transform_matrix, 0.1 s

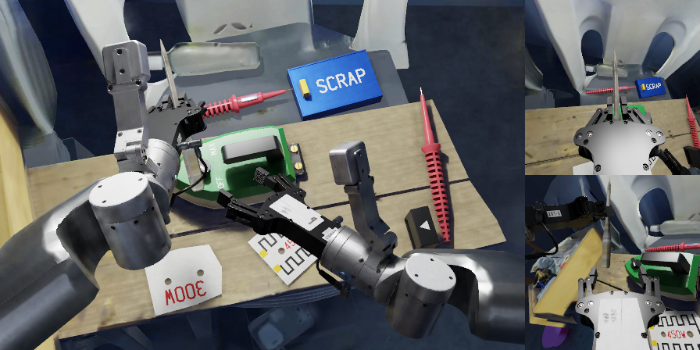R 411 22 225, 75 62 -22, 42 -71 -57, 69. L 527 88 270, 75 -24 -62, -12 -97 22, 13. Camera 124 68 1119, 32 -7 -95, -22 -97 0
right matrix: 0.511 0.421 0.749 0.411 -0.331 -0.707 0.624 0.022 0.793 -0.567 -0.222 0.225; gripper: 0.069
left matrix: 0.648 -0.121 0.752 0.527 0.093 -0.967 -0.236 0.088 0.756 0.223 -0.616 0.270; gripper: 0.013

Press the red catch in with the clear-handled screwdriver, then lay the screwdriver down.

right matrix: 0.506 0.383 0.772 0.407 -0.384 -0.701 0.600 0.041 0.772 -0.601 -0.208 0.235; gripper: 0.070
left matrix: 0.646 -0.122 0.754 0.527 0.093 -0.967 -0.237 0.088 0.758 0.223 -0.613 0.271; gripper: 0.000
